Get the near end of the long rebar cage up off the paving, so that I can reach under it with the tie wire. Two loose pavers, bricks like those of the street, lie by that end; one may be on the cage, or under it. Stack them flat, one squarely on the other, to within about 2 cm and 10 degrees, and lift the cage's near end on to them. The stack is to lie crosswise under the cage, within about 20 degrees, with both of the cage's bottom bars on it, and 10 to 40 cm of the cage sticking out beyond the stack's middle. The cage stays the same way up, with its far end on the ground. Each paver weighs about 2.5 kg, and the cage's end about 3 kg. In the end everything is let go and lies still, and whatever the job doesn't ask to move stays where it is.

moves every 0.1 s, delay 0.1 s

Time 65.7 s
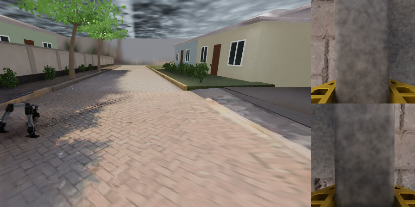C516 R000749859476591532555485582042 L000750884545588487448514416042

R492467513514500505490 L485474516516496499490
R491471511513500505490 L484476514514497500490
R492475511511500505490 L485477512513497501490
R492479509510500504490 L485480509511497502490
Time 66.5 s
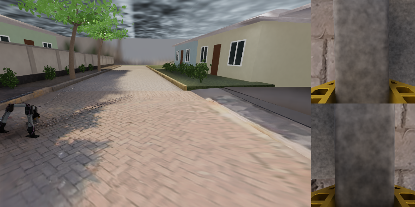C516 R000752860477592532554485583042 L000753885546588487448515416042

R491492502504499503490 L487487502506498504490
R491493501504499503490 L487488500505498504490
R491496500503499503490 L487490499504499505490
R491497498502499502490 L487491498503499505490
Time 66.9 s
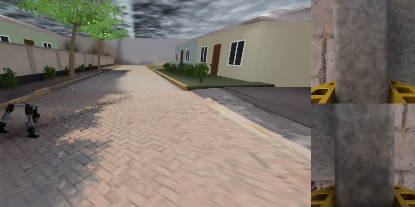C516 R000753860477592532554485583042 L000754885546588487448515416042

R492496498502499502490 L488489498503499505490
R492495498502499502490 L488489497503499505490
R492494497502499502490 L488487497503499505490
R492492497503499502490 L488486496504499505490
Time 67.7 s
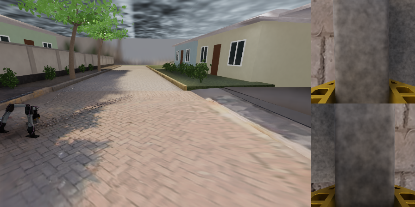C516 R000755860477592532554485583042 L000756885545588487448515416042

R493491497502499502490 L489485496503499504490
R493491497502499502490 L489485496503499504490
R493491497 L490485496503499503490
R495491497 L492487496
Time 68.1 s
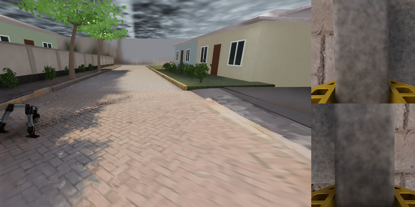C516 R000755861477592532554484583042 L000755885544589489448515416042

R496492496 L494488496
R497493496 L495489496
R498493496 L495490496
R499494496 L496492496
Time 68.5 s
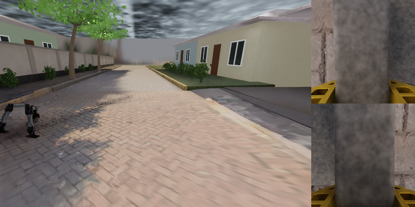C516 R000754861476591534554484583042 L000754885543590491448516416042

R499495497 L497494496
R500496497 L498495496
R501497497 L499496497
R501497498 L499496497
R500496498 L499496497
R500496499 L499496497
R500497499 L499496497
R500496499 L499496497
R500497498 L499496497
R500496499 L499496497
R500496499 L499496497
R500496499 L499496497
R501488503504501501490 L499491502502500498490
R501480507507501502490 L500485508506499496490
R502471509510502503490 L499478511508499495490
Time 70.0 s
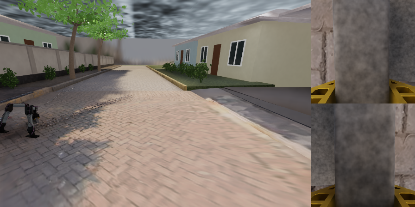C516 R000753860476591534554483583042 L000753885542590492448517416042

R505464511511502503490 L499474514510498493490
R507460514511503503490 L500473518510498492490
R514458519513504502490 L504474526512498490490
R519460523513504500490 L512480530512499488490
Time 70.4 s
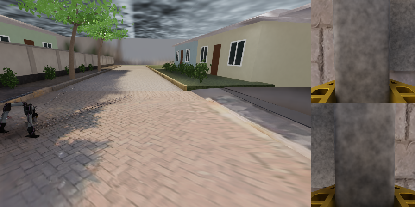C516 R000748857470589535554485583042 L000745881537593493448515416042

R522460525514504498490 L516482533513499486490
R521460525514503498490 L515483534514499485490
R520461525515503499490 L514484533515498485490
R519466526514503499490 L515489534514499486490
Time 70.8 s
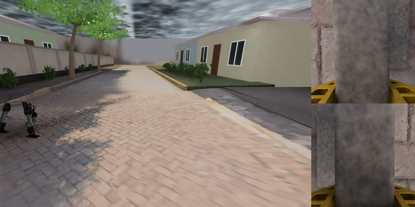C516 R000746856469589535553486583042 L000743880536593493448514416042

R520473527514503498490 L516496534513499486490
R521483527511504497490 L517506533510500486490
R521490526510504497490 L518512532509500487490
R521495524508503496490 L518515530507500488490
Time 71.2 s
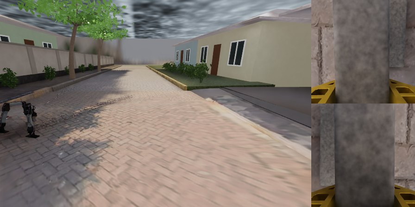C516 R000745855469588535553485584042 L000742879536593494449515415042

R520500524507503496490 L518518529506501489490
R520503524507503495490 L518519528505501489490
R520507523506502495490 L519521527504501490490
R520511522505502494490 L519524525503501490490
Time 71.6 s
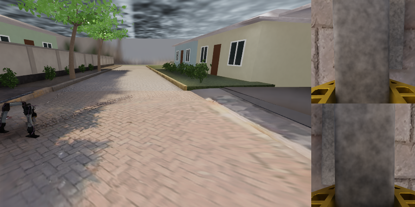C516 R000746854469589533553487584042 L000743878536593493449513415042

R520513522504502494490 L519525525503501491490
R520514522504502493490 L520525525503501490490
R521515522504502493490 L521526525503501490490
R521517522504501492490 L521527525503501491490
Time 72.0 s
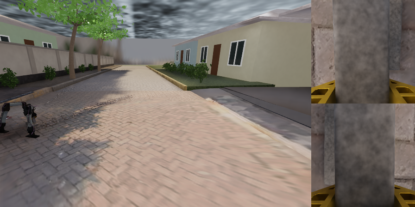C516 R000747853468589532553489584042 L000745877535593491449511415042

R521519522503501492490 L521528525503502491490
R521520522503501492490 L522528525503502491490
R521520523503501491490 L522528526503502491490
R521520523504501491490 L522528526503502491490
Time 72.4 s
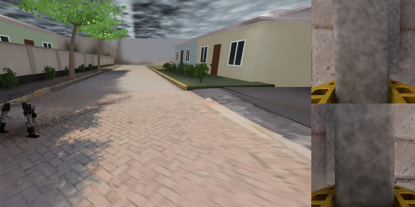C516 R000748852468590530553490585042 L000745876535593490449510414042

R521520523504501491490 L522527526503502491490
R521520523504501491490 L522527526503502491490
R521520523504501491490 L522527526503502491490
R521519523504501491490 L521526526503501491490
R521518524504501491490 L520524525503501491490
R521517524505500491490 L520524525503501491490
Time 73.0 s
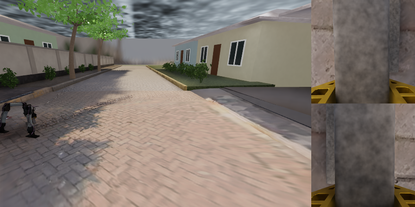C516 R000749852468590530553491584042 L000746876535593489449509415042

R520517524505500491490 L520524525503501491490
R519515523505500492490 L519522524504501491490
R516510520505500493490 L516515521505500492490
R513504516505499494490 L513508518505500493490
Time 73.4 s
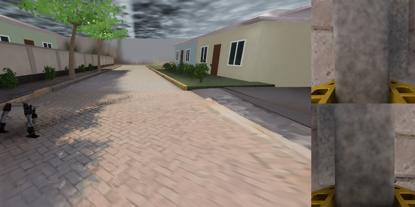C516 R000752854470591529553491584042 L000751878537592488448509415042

R512503515505500494490 L512507516504500494490
R512503514505500494490 L512506515504500494490
R512503514505500494490 L512506515504500494490
R512503514505500494490 L512506515504500494490
R512503514505500494490 L512506515504500494490
R512503514505500494490 L512506515504500494490
R512503514505500494490 L512506515505500494490
R512503514505500494490 L512506515505500495490
R512503514505500494490 L512506515505500495490
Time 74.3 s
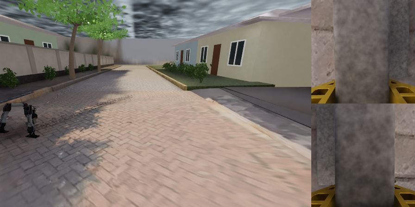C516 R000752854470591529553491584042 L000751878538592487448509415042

R512503514505500494490 L512506515505500495490
R512503514505500494490 L511506515505500495490
R511496513507501494490 L509499515506501494490
R509488512508502494490 L507492514508501493490
R509480512509502495490 L506486515508501493490
R510472513510502495490 L506479517509500493490
R511469515510502496490 L508476519509500493490
R512467517509501497490 L510473520509500494490
R509471515507500499490 L507474516507499497490
R506476511505499500490 L503477512505499499490
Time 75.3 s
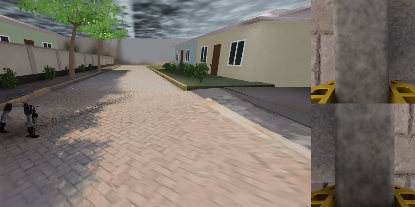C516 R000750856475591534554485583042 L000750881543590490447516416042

R501483506503499501490 L499483506503498501490
R499489503501499501490 L497487503502498502490
R498490502 L495488501501498503490
R497492502500498501490 L495488500501498503490
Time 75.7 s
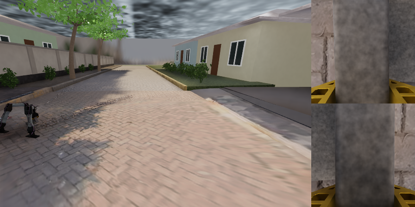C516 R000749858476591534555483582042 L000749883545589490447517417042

R497493501 L495490499501498503490
R497494501 L495489500502498503490
R497492501 L495487500502498503490
R496492501 L494487499502498503490
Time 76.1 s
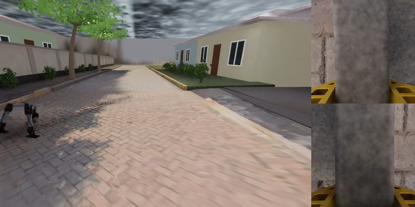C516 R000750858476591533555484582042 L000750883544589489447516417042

R497492501 L494487499502498503490
R496492501 L494487499502498503490
R497492501 L494487499502498503490
R497492501 L495487500502498503490
R497492501 L495487500502498503490
R497492501 L495487500502498503490
R497492501 L495488500502498503490
R497493501 L496490500502498502490
R498496500 L496492500502499502490
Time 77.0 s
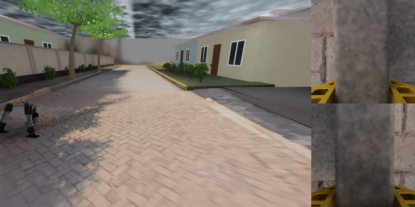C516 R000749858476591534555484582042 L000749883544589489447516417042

R499497501 L496494500502499502490
R499497501 L496494500502499502490
R499497501 L497494500
R499497501 L497494500
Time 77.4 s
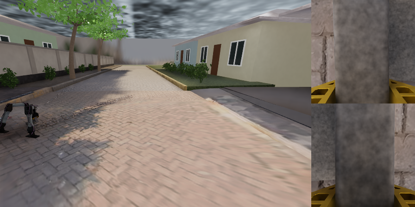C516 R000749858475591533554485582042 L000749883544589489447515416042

R499497501 L497495500
R500498501 L497495500
R500498501 L497495500
R500498501 L497495500
R500498501 L497495500
R500498501 L497495501
R500498501 L497496501
L498497500
L499497500
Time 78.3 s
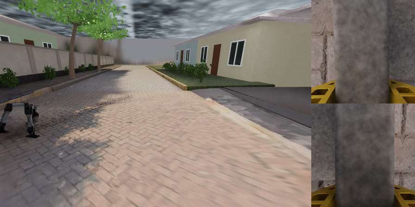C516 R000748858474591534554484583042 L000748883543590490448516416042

hold
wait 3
R500504498 L500503499
R498507497 L499507498502501499490
R499510496 L499510498
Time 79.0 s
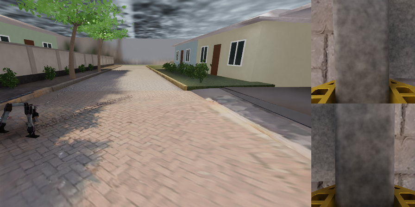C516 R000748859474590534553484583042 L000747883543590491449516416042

R499513496 L499513497500501500490
R501515496 L501514498
R503516496499503498490 L503516498
R503517495499503498490 L503519497
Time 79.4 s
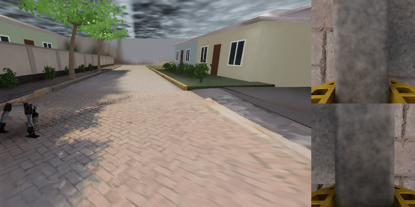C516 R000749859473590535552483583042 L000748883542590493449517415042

R504515495498503498490 L503518497499503499490
R504514495499503498490 L503516497
R504511496499502498490 L503513497
R504510496499502498490 L503512498
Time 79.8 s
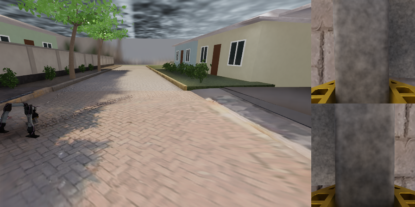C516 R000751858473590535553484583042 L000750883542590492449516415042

R504509496499502498490 L503511498
R504509496499502498490 L503511498
R504509496499502498490 L503511498
R504507496499502498490 L503509498
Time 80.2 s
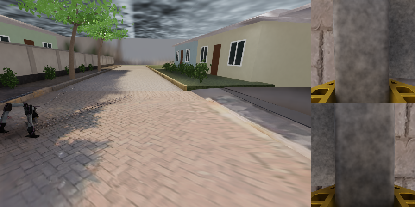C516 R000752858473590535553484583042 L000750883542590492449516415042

R504506497499502498490 L503508498
R504506497498502498490 L503508499
R504506497498502498490 L503508499
R504506497498502498490 L503507499
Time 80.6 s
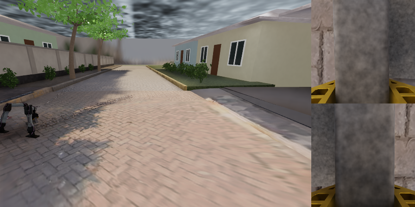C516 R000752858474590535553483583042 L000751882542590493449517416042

R504505498498502498490 L503507499
R504505498 L503507499
R504505498 L503507499
R504505498 L503507499
R504504499 L503507499
R504504500 L502507499
R504504500 L502506499
R503504500 L502506499
R503504500 L502506499
R503504500 L502506499
R503504500 L502506499
R503504499 L502506499
R502504499 L502506499
R502504499 L502506499
R502504499 L502506499
R502503499 L502506499
R502504499 L502506499
R502503499 L502506499
R501503499 L502506499
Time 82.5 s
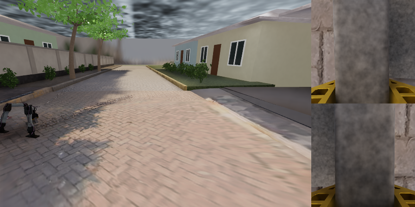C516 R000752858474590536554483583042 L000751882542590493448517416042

R501503499 L502506499
R501503499 L502506499
R501503499 L502506499
R501503499 L502506499
R501503499 L502506500
R501503499 L502506500
R500512493496500498490 L500511493495501501490
R498521486492499497490 L497515486492503503490
R498528484493499494490 L498520486493503502490
R500534484494499492490 L500525485494503501490
R501532486499500490490 L500524487499503498490
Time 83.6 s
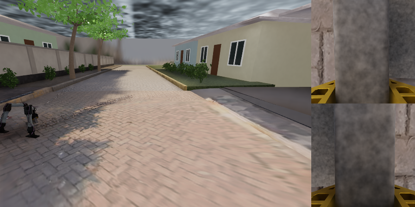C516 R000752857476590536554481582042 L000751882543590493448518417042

R500531488503500488490 L500523490503502495490
R500530488507500486490 L499522489506502493490
R500529489510501485490 L499521490509502491490
R500528489511500485490 L499521490510502490490
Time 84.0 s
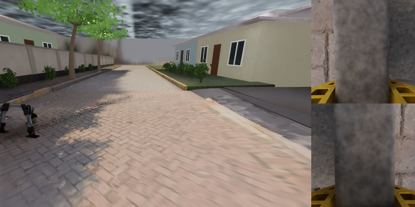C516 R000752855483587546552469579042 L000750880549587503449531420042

R500527490512500485490 L500520491511502489490
R500523493514501485490 L500517493512502489490
R500519494515501486490 L501514495513502488490
R499515495516501487490 L501510497515502488490
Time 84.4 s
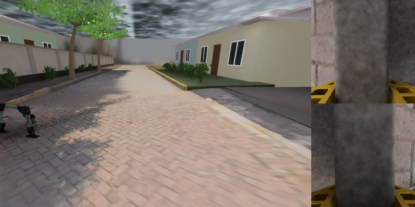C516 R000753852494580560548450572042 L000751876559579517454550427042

R498511497517501488490 L501507499516502487490
R498510497517500488508 L501505498516501487507
R498508497517500489500 L500504498516501488500
R498509495513499491514 L499506496511501490514
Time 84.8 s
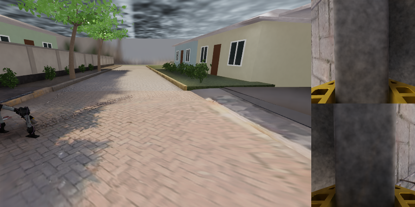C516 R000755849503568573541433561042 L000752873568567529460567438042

R497509494509499493510 L498507494507500493509
R493508495504499500516 L498506493501499496516
R488502501502500507510 L498500494498498497510
R486498504502501511516 L499495497496498498516
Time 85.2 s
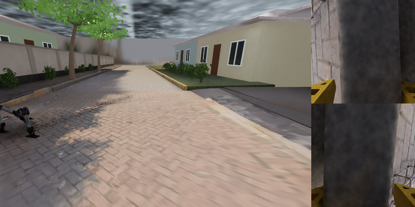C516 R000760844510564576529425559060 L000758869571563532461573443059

R483498504501501514510 L498495496495498499510
R480499503501500515507 L497497495494498499507
R477501502501500516500 L496499494494498499500
R475503500501499516500 L495501492494497498500
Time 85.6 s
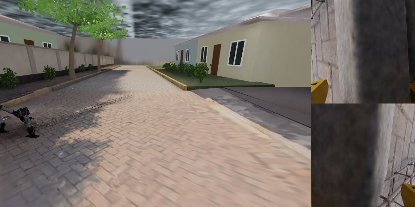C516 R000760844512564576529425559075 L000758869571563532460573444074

R474504498501499516500 L494503490494497498500
R473505498502499515500 L494504489494497498500
R472501499503500516500 L495501491496497497500
R472501499503499516500 L495501491495497497500
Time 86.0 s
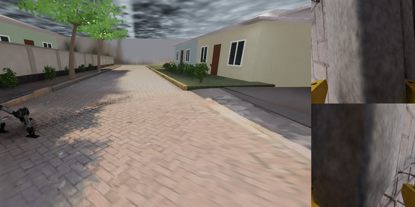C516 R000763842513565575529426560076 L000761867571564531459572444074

R472504498502499516500 L494504490493497498500
R472508496500498515500 L492507488491496499500
R472512494499497514500 L491511485490495501500
R473516491497497513500 L489514482488495502500
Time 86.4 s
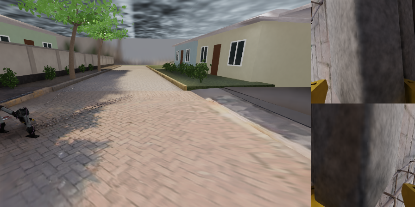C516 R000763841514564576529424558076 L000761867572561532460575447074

R473519488495496513500 L487517479486494503500
R476522486494497511500 L485519476483494504500
R479526484492497509500 L482522473481493505500
R480523481491497508500 L480521466478493506500
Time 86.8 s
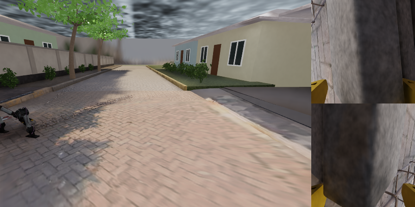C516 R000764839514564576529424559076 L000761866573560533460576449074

R479520479490498509500 L477519460476493507500
R474505479489498513500 L476507458474493508500
R468492479489499517500 L481484467480495506500
R463478486491499521500 L486473478484495505500
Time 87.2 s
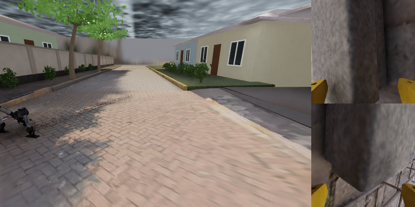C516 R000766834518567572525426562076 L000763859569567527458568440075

R461469490492499524500 L490468486487495504500
R461463494494498526500 L492466493490495504500
R460458496495498527500 L493465497492495503500
R463470495495497525500 L493476495491495502500
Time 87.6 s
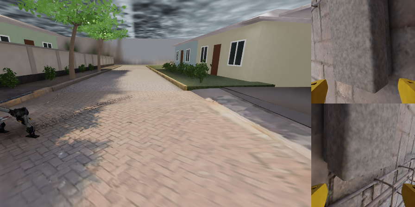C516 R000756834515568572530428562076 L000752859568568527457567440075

R467484494495497522500 L493488492490495502500
R471496492494497519500 L493499488489495502500
R470499492494496519500 L494500488489495502500
R469499493494496519500 L495499490490495502500
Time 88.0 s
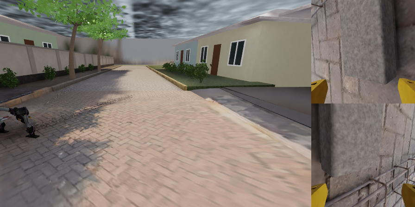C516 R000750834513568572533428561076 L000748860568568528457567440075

R469499493494496520500 L495499490490495502500
R470498494495496519500 L496498492491495501500
R472496496496496517500 L497498492492496501500
R476496498497496514500 L497501493493497500500
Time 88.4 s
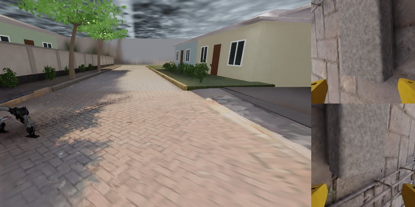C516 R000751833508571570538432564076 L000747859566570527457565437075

R482498499498497510500 L498502494495498500500
R488500499498498506500 L499502497
R493501499498498503500
R497501499
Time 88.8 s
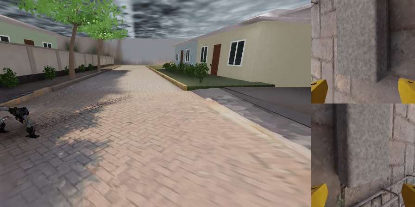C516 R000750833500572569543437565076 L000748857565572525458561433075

hold
R501502500
R502501500
R502501500
